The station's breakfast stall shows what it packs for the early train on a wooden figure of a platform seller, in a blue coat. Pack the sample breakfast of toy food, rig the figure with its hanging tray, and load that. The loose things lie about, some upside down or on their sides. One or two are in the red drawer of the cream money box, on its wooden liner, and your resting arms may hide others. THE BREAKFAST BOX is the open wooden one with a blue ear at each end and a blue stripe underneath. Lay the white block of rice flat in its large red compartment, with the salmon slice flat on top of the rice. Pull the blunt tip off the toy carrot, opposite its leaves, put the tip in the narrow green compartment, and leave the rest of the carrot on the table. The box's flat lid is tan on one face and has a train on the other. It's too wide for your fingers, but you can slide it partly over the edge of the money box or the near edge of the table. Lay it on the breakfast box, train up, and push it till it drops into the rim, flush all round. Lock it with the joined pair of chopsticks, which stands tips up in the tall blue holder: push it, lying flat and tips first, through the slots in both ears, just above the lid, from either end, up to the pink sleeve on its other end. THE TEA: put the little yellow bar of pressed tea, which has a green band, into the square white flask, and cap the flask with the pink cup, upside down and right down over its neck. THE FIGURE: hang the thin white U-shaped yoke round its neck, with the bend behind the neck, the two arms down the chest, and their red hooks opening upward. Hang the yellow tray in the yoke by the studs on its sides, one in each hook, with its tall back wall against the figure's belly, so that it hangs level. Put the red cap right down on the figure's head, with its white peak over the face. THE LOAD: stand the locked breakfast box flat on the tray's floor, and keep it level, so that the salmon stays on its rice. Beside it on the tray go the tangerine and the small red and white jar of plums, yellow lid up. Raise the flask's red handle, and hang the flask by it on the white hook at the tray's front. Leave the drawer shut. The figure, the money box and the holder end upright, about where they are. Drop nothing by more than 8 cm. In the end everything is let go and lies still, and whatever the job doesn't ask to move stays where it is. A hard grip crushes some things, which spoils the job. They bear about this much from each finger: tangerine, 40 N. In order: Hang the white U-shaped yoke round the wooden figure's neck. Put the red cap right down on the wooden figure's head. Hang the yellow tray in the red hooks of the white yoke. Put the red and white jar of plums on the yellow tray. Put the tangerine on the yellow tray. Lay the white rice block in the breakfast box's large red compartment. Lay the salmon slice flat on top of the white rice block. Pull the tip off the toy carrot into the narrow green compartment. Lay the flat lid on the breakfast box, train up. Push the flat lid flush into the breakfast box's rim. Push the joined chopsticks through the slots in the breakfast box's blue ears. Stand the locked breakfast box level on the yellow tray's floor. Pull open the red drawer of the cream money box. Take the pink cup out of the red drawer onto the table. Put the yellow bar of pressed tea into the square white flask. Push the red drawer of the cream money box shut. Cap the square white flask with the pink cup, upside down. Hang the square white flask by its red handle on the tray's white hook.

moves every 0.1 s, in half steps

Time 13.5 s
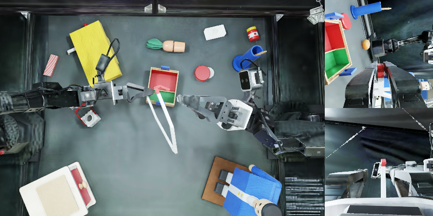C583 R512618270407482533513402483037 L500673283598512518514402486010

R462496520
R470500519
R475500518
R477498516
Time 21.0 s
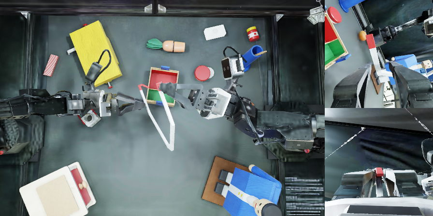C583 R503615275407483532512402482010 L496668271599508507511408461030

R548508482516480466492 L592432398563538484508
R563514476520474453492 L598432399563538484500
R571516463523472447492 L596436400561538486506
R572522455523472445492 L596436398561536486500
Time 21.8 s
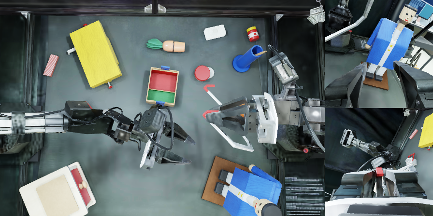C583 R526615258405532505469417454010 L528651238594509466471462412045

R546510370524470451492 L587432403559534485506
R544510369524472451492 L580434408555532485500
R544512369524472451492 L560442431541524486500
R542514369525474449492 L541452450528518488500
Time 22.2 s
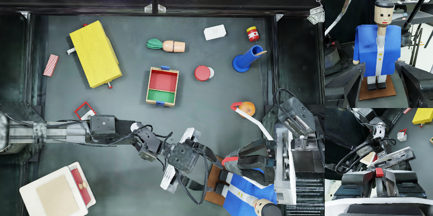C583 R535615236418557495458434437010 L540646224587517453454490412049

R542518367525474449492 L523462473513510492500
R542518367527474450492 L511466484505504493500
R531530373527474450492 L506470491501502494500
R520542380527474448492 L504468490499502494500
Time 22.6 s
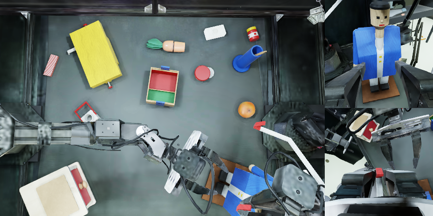C583 R541618214439579494454458421010 L542645223586519452452496412049

R501562395525472447492 L502468488497502493500
R487576405525472447492 L502466488495502493500
R471592416525472447492 L504468490495502495500
R459602426525474445492 L502468490497502493500
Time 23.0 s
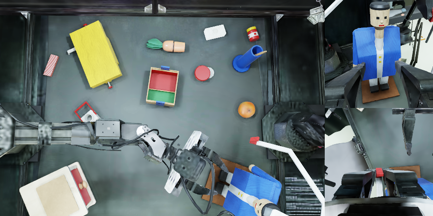C583 R539628200463593498461482410010 L542645223586519452452495412049

R462586447520480455492 L502470490497500493500
R470568461514486464492 L502468490497500493500
R488538476507494481492 L502470490499502494500
R500518486504498490492 L500470488499502494500
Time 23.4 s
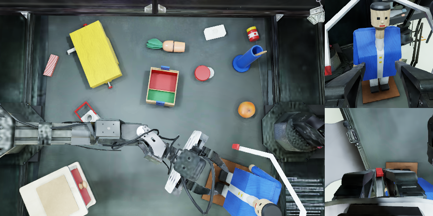C583 R533641193483598505469500405010 L542645223586519452452495412049

R505504493 L500470488
R505502495 L502470488497502495500
R507504495 L500470490497502495500
R507502493 L502468490497502495500
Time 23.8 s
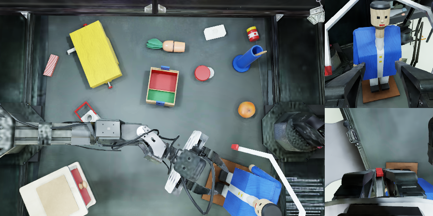C583 R532641192483598505469500405010 L542645223586520452452496412049

R507502493 L502468490497502493500
R507502495 L502466488497502493500
R507504495 L502466488497502493500
R507504495 L502464490497502493500
R507502495 L502466490497502493500
R507502495 L502466488497502493500
R507502495 L502464490497502493500
R507504495 L502468490497502493500
R507504495 L502466490495502493500
R507504495 L502466488495502493500
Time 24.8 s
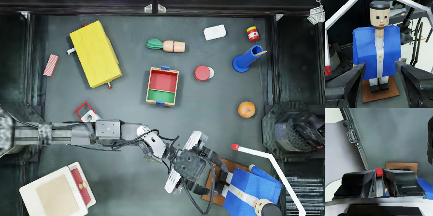C583 R532641192483598505469500405010 L542645223586519452452495412049

R507502495 L502468490497502493500
R507504495 L502468490497502493500
R505504495 L502468490497502493500
R505504495 L502468490497502493500
R505500495 L503468492499500494500
R505500495 L502466490497502493500
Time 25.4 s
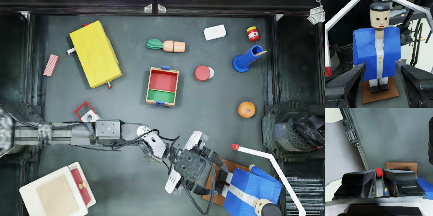C583 R532641192484599505469500405010 L542644223586519452452495412049

R505502495 L501472492499502494500
R505502495 L501474492
R505500495 L501474492
R505502495 L501476492
R505502495 L501476492
R505502495 L499478492
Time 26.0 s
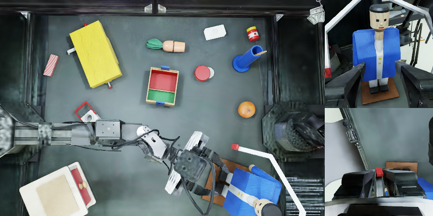C583 R533641192484599505469500405010 L542644223586518452452495413049

R503506496505502497492 L490472496498498489500
R503510496509502495492 L482470501494494485500
R501528496511500494492 L457462505488486476500
R501524496509500497492 L457462505487486478500
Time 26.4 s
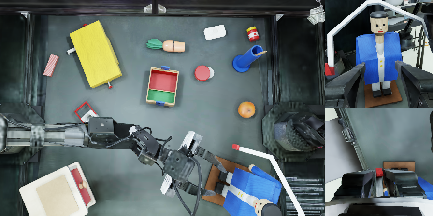C583 R532644192487599510468505405010 L539641224589509456456500410049

R500534498509500497492 L442456509483480471500
R500548500507500497492 L429450515480476462507
R500564500 L417446521477472456507
R500566500 L432454517480478464500
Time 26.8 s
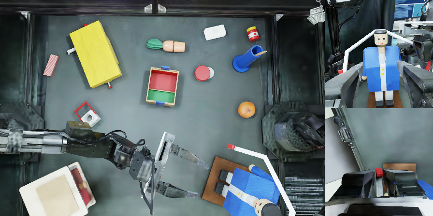C583 R531651192488598512469508405010 L528634226594485468468501405055

R500566502501502496492 L453468515484484475500
R502560502500502490492 L474482510490492486500
R506558503497502481492 L485492506495496493500
R508554503494502477492 L492494501
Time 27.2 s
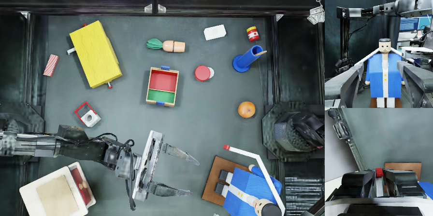C583 R531661191494599511469508405010 L524631228594476475474499404055

R508552503494502475492 L494494499
R512546502494500475492 L495494495
R518542501494500475492 L493494495
R523536498494500475492 L494494497
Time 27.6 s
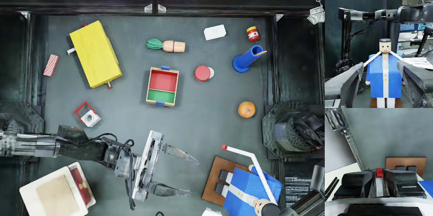C583 R533668191507600506470508405010 L524631228594476475474498403055

R523534498494502477492 L494494497
R525534498494502477492 L494496497
R525534498494500477492 L494494497
R520528499495500479492 L494496497
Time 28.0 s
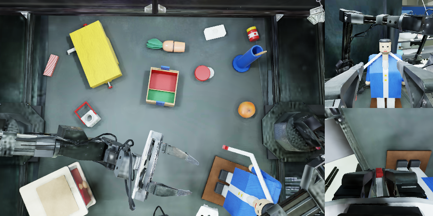C583 R535673190520598502471508405010 L524631228594476475474498403055

R518520499497500483492 L494494497
R514512500498502489492 L496498497
R510506502
R508504503
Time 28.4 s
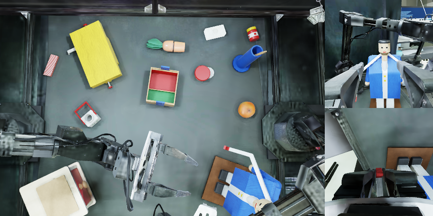C583 R537675190524597501471508405010 L523631227594475475474498404055

R508504503
R508504503
R506502501
R506500501
R504500501
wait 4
R502502500 L503512509494490501500
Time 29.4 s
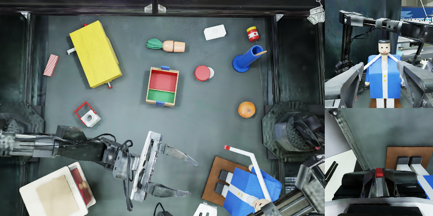C583 R537676190525597501471508405010 L523631228594475476475498403055

R502506500 L505526517488482502500
R502504500500498500506 L509554534475464504500
L513578547466450507500
R500502500500500500514 L513594555460442508500
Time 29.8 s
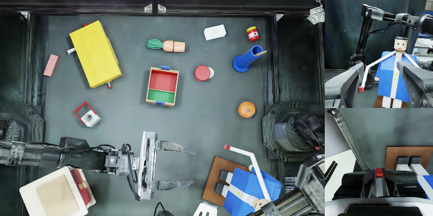C583 R537676190526597501471509405012 L524639234597475502498484401055

R500502500500500500507 L513596559459440505500
R500500500500500500514 L512590561459438503500
R500500500500500500510 L512584561459438503500
R500500500500500500511 L513586559459438503500
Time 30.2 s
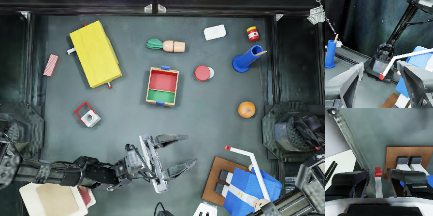C583 R537676190526597501471509405028 L526654245589483543534461414055

R500500500500500500505 L513586557461438504500
L511586557461438504500
L511586555459440503500
R496492499 L511584555459440501500
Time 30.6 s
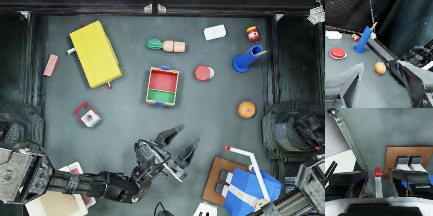C583 R538676191526597501471509405032 L527670255566499575563445445055

R496484499 L512584553461440502500
R488462498 L511582557461438502500
R480442497 L510584564459438501500
R481424527506516503500 L507566558467448501500
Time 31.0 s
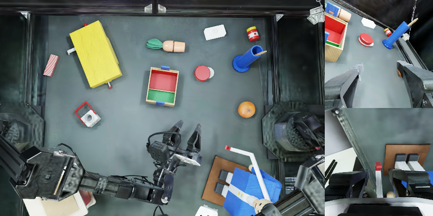C583 R537670191527596502471510405032 L528685263534519592577438484055

R484416560513534504500 L506546548476460500500
R488414595521550510506 L508520528486478498500
R493414614524560512506 L506504515494492497500
R500422624526564512507 L506494511
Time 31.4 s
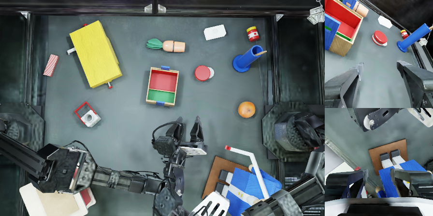C583 R535657206525597507443520421038 L528690266522527594578438500055

R505432627529566509500 L505492509
R507446629529566509505 L507490509
R507454629529564509500 L507490509
R507470629529564509506 L507490509
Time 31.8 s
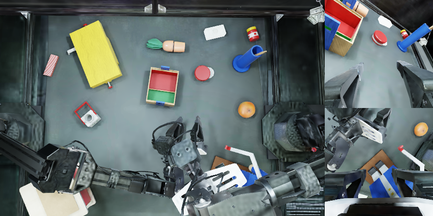C583 R535649226524596513418527449043 L528690266522527594578438500055

R507482629531566507500 L507490509
R509502627529566507505 L507492509
R509516627531566507500 L507492509
R507538627531566507505 L507490509
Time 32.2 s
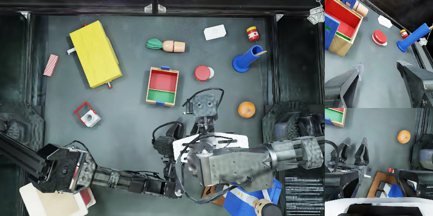C583 R537650251528594520404529497050 L529690266522527594578438500055

R507554627531566507500 L505490509
R508576625529564507506 L503492509
R508590623529562507500 L501494504
R507604617528560505505 L502496502
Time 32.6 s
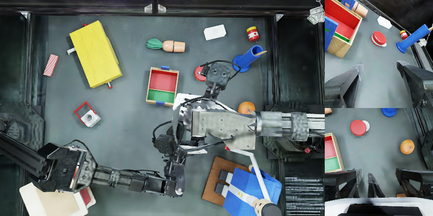C583 R538663272532592524411520540057 L529690267522527594578437500055

R508616613526558502500 L502494502
R508620611526556502500 L502494502
R508618611526556502500 L502496502
R509612605524552502505 L502496502
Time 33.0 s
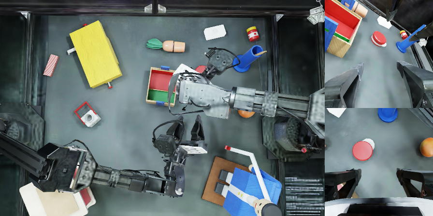C583 R539684291538589525431509572060 L529690267522527594578437500055

R510604599524548502505 L502496502
R508578572518534501500 L502496502
R506554550512522500500 L502496502
R504528525506512499500 L502496500
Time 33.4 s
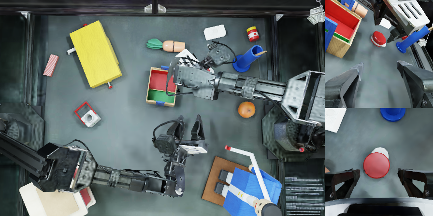C583 R540696302541588525447501585064 L529690267522527594578437500055

R502512512 L500496500
R501502506
R501500506
R501502506
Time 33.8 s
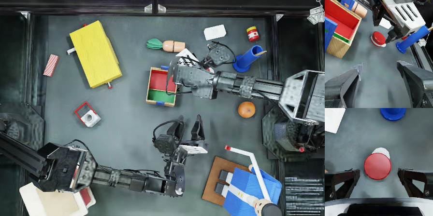C583 R540697303542587525448501586064 L529690267522527594578437499055

R499500504
hold
hold
R499498504
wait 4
R502502502
R503506505
R507516505
